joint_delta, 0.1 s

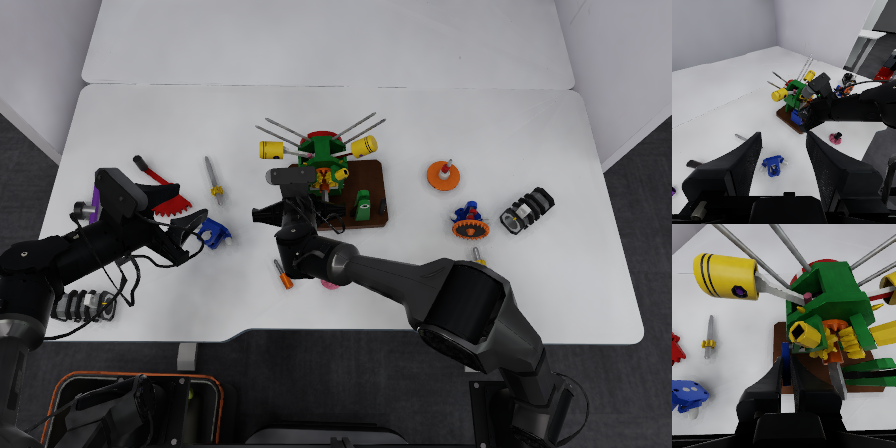R joints 61 126 -86 -63 43 98, 370 64 91, 72 7 -69, 9 -100 -1, 10. L joints 21 65 -33 -74 53 104, 286 226 236, 66 -58 -48, -66 -75 0, 57. Camera -1 3 849, 39 -1 -92, 1 -100 2

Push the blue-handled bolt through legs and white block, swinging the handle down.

R497495512495498504490 L500500500500500500501
